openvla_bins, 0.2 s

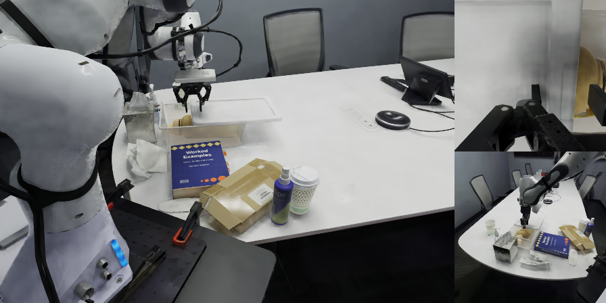R -128 -161 1186, 0 82 57, -99 9 -13, 50. Camera 674, 0 -82 -57

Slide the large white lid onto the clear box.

128 128 128 128 128 128 146
